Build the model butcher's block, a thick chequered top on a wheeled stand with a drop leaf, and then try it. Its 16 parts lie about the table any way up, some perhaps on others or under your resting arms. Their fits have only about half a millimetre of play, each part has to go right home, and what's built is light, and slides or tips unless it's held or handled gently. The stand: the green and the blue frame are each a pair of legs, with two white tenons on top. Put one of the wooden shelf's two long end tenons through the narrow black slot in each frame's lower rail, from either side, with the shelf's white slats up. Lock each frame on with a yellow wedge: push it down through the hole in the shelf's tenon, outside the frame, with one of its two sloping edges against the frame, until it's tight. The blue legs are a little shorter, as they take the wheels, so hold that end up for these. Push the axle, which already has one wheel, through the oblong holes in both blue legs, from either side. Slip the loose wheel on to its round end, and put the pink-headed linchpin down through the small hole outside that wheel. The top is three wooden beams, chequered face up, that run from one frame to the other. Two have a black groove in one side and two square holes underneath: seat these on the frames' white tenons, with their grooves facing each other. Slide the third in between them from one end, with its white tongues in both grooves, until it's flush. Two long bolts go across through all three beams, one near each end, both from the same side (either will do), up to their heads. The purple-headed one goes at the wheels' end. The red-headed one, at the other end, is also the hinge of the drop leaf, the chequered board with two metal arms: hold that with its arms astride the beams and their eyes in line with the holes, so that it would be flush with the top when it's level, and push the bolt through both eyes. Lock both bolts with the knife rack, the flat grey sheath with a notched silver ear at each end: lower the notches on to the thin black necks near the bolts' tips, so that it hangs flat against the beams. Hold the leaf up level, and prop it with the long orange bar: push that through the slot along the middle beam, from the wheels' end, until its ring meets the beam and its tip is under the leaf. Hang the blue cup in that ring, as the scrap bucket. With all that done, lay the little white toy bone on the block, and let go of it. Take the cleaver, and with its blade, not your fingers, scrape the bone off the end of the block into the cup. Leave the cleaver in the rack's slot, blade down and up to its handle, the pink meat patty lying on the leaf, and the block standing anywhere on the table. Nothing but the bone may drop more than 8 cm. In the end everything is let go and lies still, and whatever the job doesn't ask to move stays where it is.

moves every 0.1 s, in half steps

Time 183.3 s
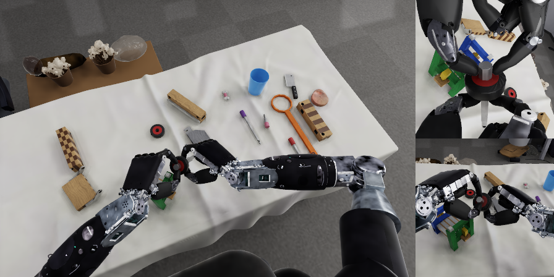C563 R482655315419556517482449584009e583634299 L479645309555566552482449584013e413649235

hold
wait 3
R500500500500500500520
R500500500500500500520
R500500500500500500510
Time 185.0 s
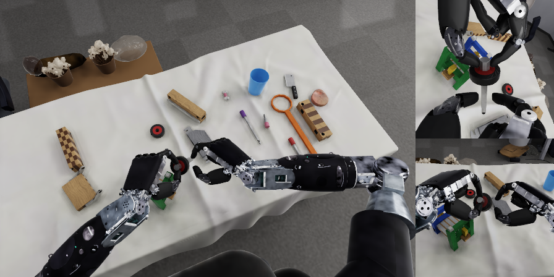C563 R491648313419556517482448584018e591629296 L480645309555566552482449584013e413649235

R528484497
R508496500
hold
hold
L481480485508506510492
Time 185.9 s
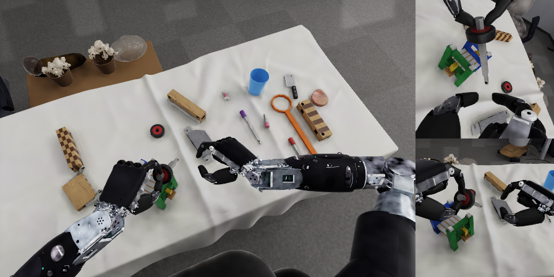C563 R493647313419556517482448584018e593626295 L470638299548568555508434574013e402639225

L442492454529522539492
R474530514494486490500 L442498454530524541492
R443558526489472480500 L440500453532524542492e471454416
R427568534488462474506 L441502451534524544492e479448414
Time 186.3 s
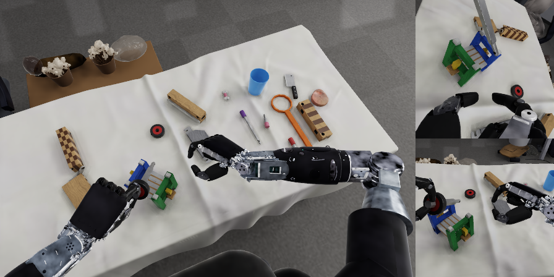C563 R486656316424565501465457583019e585628299 L458637289539567564543426552013e395628209

R420572535485454469506 L442504452534526544492
R419572539486452467507 L442510452535528547492
R418572536484450467506 L442516454535526549492
R420570535485452469506 L444524454533526548492
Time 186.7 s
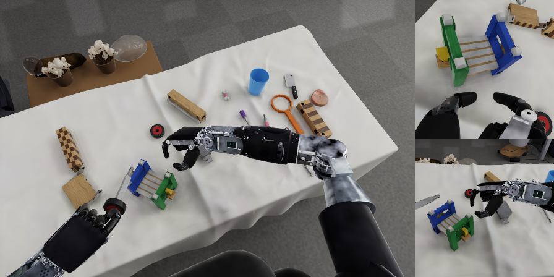C563 R472670322445578470432478570023e563629307 L448638280532560573572434523013e394615194

R425562532488460474505 L446530453533528548492
R452540518494476484500 L468522473518514527492
R461528500495484488505 L471530478518512525492
R460532494493482486500 L463542469530524541492
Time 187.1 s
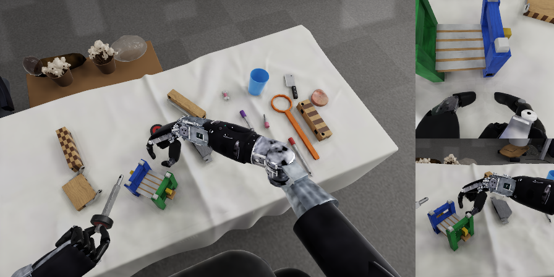C563 R461681326466582453415495552026e536631303 L439645272529551581591459493013e396605186

R462520480496488491500 L461558469529526545492
R470508471 L467564475530526541492
R490502485 L476570481530524537492
R498502493 L483572485528522536492
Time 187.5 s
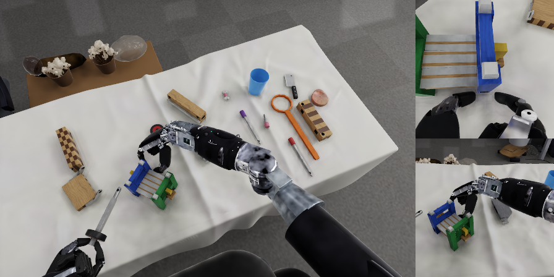C563 R456682322470582451413498549026e528632300 L433658267530540586595494469013e396606186

L487572488524520533492
L486572490521518528492
L491570496519516524492
L495566503516512519492
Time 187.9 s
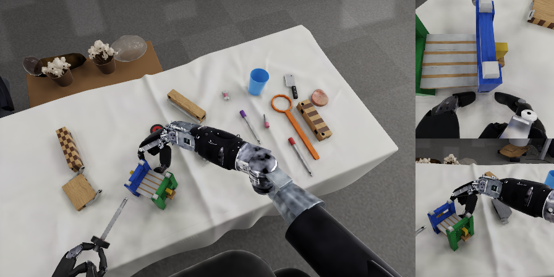C563 R456682322470582451413498549026e528632300 L431673266534533588588520458013e395614188

L504542516508506508492
L512522526
L507506519
L502500507
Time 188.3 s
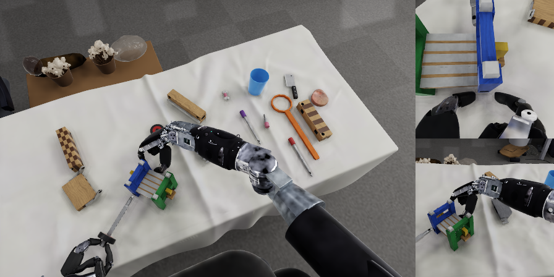C563 R456683322470582451413498549026e528632300 L432678268535532588588522457013e394620191

hold
hold
R497502495
R494502492
R496500493
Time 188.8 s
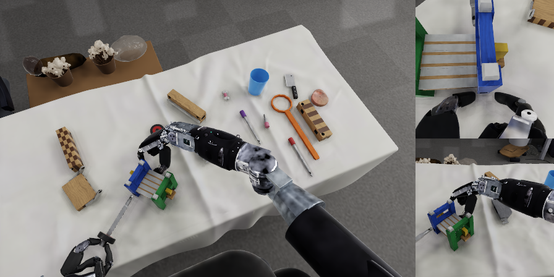C563 R455683322470582451413498550026e528633300 L432677269535532588587523457013e394620191

R496500491
R495502488
R496502491
R497502495501500502496
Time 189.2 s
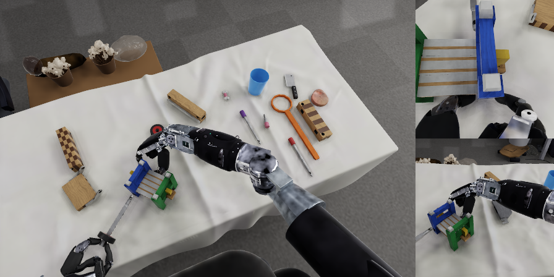C563 R455683320470582452413497550026e529633300 L432677269535532588587523457013e394620191

R499502498
R499502496500500500492
R499502496498500499493
R499502496498498499479
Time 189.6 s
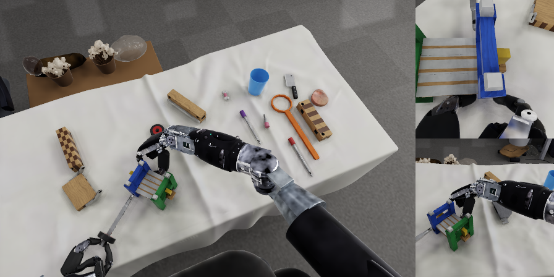C563 R455684320469582452413497550019e529633300 L432677269535532588587523457013e394620191

R499502498500498500482
R499500498500500500487
R499500498500500500487
R499500498500500500487
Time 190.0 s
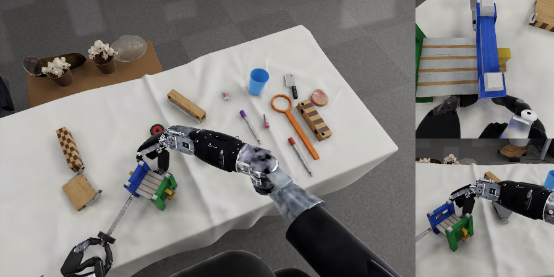C563 R454684320469582452413497550017e529633300 L432677269535532588587523457013e394620191

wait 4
R502494499504500507490
R504488499507500514490
R506486500508500517490
R506486500508500517490
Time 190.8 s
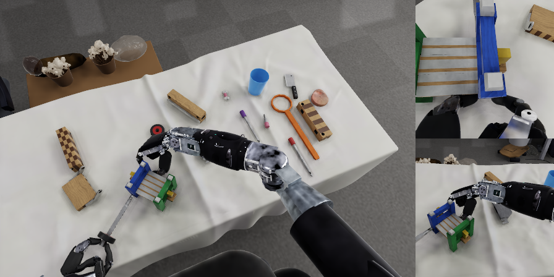C563 R455681319461581456414485549017e535633302 L432677269535532588587523457013e394620191

R506486500508500517490
R506486500508500517490
R506486500508500517490
R506486500507500519490
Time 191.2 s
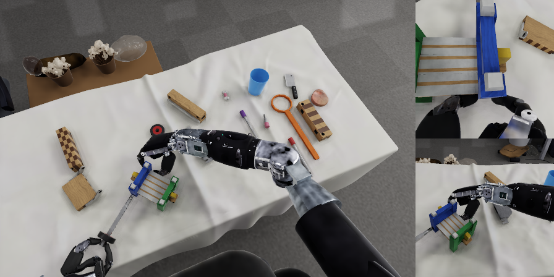C563 R456679319452578460416473548017e540633304 L432677269535532588587523457013e394620191

R504492501506500510490
R503498503
hold
hold
L502500501498500499492
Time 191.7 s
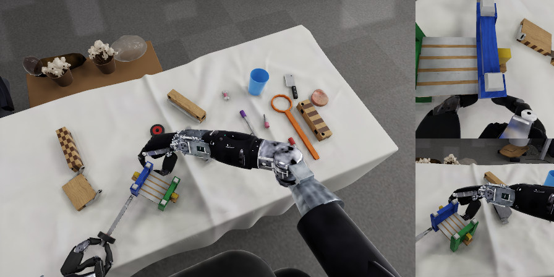C563 R456678319449577462418468547017e542633304 L432677269535533588587523457013e394620191

L503502503497502497492
hold
hold
hold
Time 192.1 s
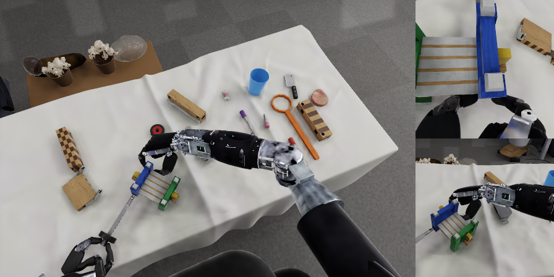C563 R456678319449577462418468547017e542633304 L432678269536533587587521456013e394621191

hold
hold
L501500498
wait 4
L501500502
L503500505
L504500509
L502498507
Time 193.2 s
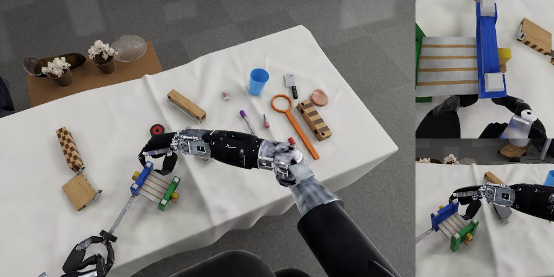C563 R456678319449577462418468547017e542633304 L433678270536533587587521456013e394621192

L502498507
L504500509
L506500510e498496514
L502500507e496492514
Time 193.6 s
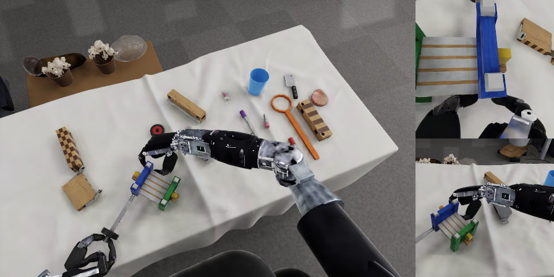C563 R456678319449577462418469547017e542633304 L434678271536533587587521456013e394621193

hold
hold
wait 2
L499498502
L501496504
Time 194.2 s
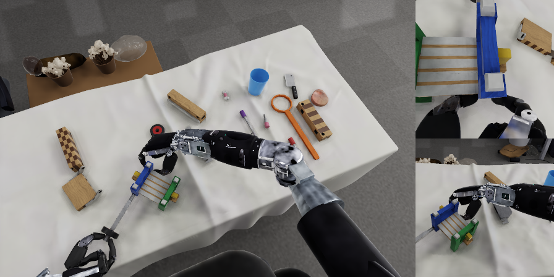C563 R456678319449577462418469547017e542633304 L434677272536533587587521456013e394621194

L505498514
L511498521
L512498526
L512498526
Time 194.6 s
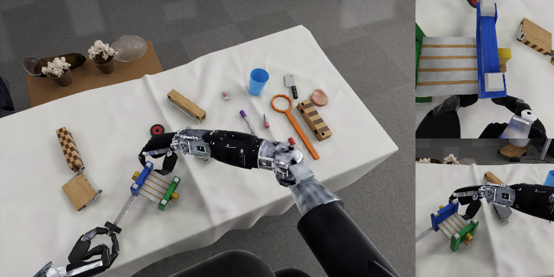C563 R456678319449577462418468547017e542633304 L435677276536533587587521456013e394623197

L510498517503500505492
L510498511506500510492e498494514
L504498507499500496492e498494514
L500494508492500483492
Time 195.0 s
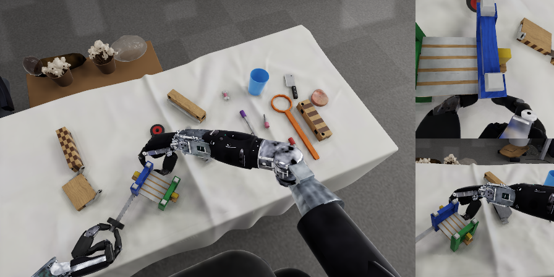C563 R456678319449577462418468547017e542633304 L436677278536534587587520456013e394623199

L502498509498500493492
L504500507504500507492
L507500512505500505492
L509498515
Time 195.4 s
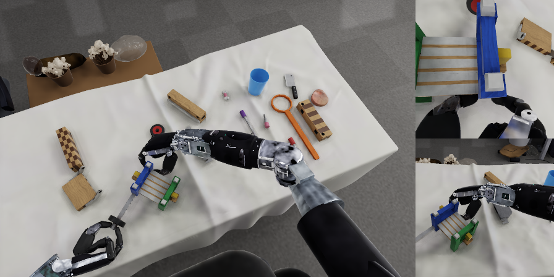C563 R456678319449577462418468547017e542633304 L437677279536533587587521456013e394624200

L506498510
L503498505
L501498502
L501498502
hold
L505500512
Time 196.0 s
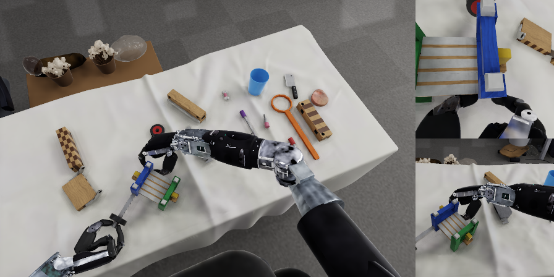C563 R456678319449577462418468547017e542633304 L438677280536533587587521456013e394625201

L509500519
L509500521
L509500521
L509500515501500504492
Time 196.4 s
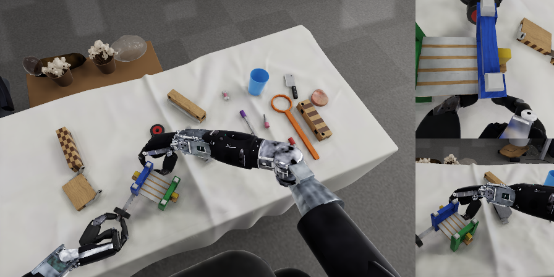C563 R456678319449577462418468547017e542633304 L440677284536533587587522456013e394627204

L506502508502500509492
L501500504497500497492
L498498506492500483492
L501500504498500493492
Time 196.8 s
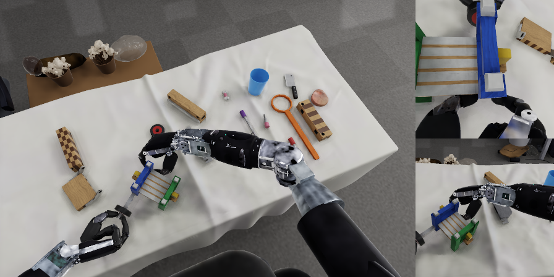C563 R456678319449577462418468547017e542633304 L440677286537534586588518455013e395628205

L503502505504500507492e499490510
L504502507503500505492e499492512
L504500507
L503500505
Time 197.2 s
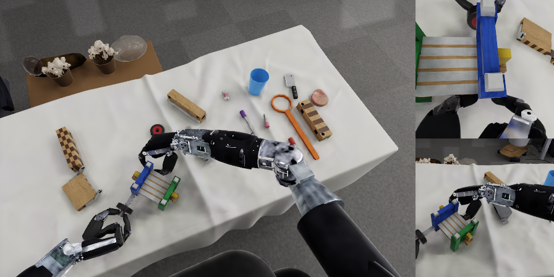C563 R456678319449577462418468547017e542633304 L441677287536533587587521456013e395628207

hold
hold
hold
L506502510
L509502519
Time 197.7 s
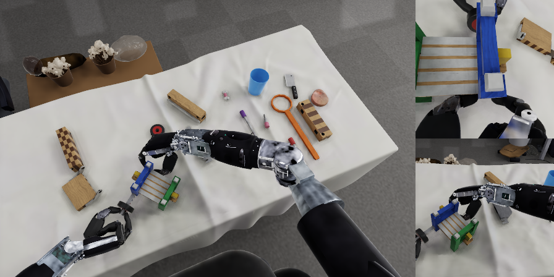C563 R456678319449577462418468547017e542633304 L442677289537533587587521455013e395628209

L511500521
L511500521
L510502515501500504492
L508502508504500509492
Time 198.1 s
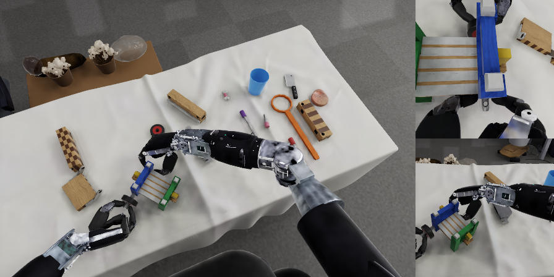C563 R456678319449577462418468547017e542633304 L443677292536533587587522456013e396630212

L503500505499500498492
L498498506492500483492
L501500504498500493492
L503502503504498507492
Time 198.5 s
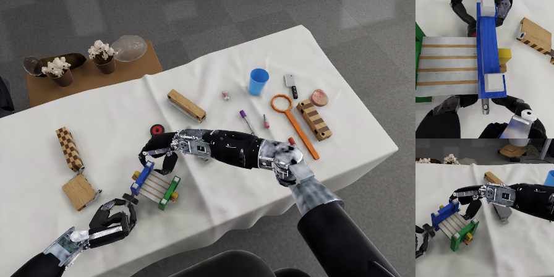C563 R456678319449577462418468547017e542633304 L444677294537533587587519455013e396631213

L504502507502500507492
L506502510
L507502512
L507502512
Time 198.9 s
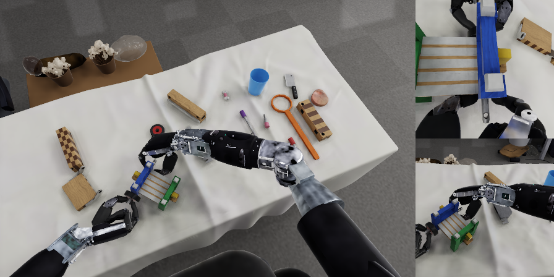C563 R456678319449577462418468547017e542633304 L445677296536533587587521456013e396632214

L504502507
L502500501
R497500495
R497500495
R499500496
hold
R497500497
R497500497
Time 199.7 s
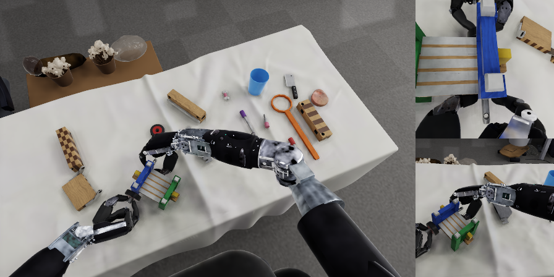C563 R457678319449577463418469548017e542633304 L445678296536534587587522455013e397632215

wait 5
R499500498
R500500500
hold
hold
hold
hold
R500500500500500500518
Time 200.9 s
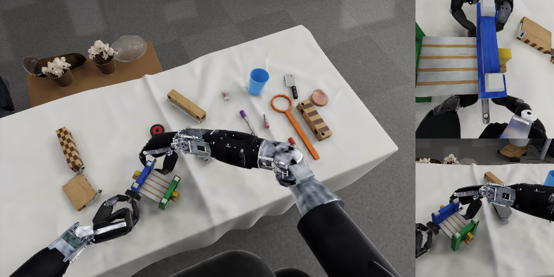C563 R457678319449577462418468547017e542633304 L445678296536534587587521455013e397632215

R500500500500500500518
R500500500500500500513
hold
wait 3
R506498510
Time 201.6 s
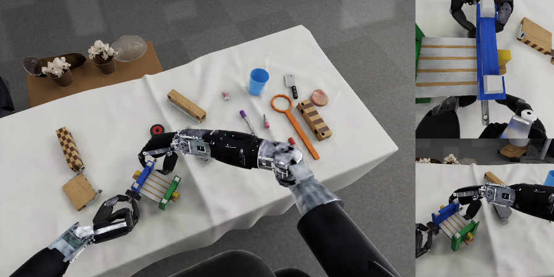C563 R456678319449577462417468547023e542633304 L445678296536534587587521455013e397632215

R510498517
R521494537
R532492550
R521494537
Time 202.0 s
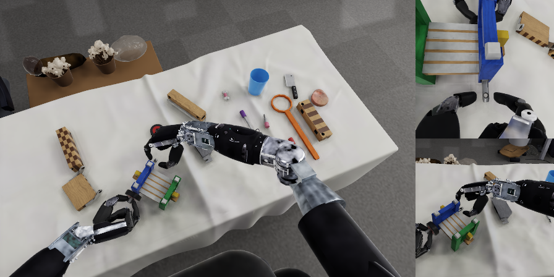C563 R461677325449577462417468547023e543632305 L445678296536534587587521455013e397632215

R507498514
hold
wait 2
R501498513516496496506
R498498524529492493506
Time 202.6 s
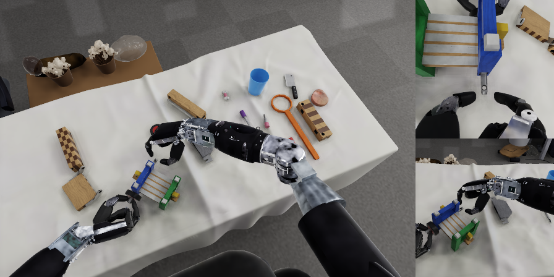C563 R461677327450579465417467545025e543631305 L445678296536534587587521455013e397632215

R497496528540488490508
R497496526547484488507
R497494526553482487510
R497494526557482486508
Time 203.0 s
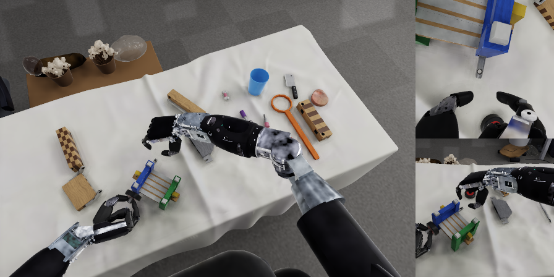C563 R460676334461592494409463520033e539625306 L445678296536534587587521455013e397632215

R500494525560480485510
R500496525560480485509
R497496526560480485511
R497494526560480485509
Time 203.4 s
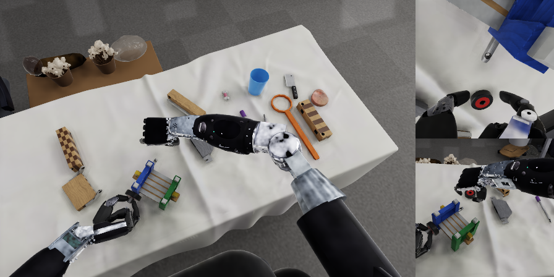C563 R460675340470590531405472491042e537618307 L445678296536534587587521455013e397632215

R498494524558480484510
R496496522556480486508
R496498522551482487509
R498498522547484488507e490500497
